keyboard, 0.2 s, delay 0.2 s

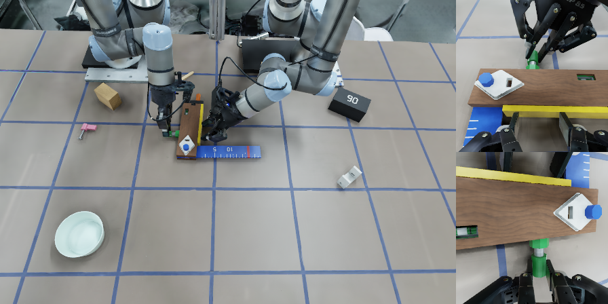R -168 779 533, -1 92 -39, -3 -39 -92, 21. L -41 777 536, -67 74 -1, -1 0 100, 56. Camera 803, 4 86 51, 100 -5 0

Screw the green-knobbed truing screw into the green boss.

R> s1 i8 x21
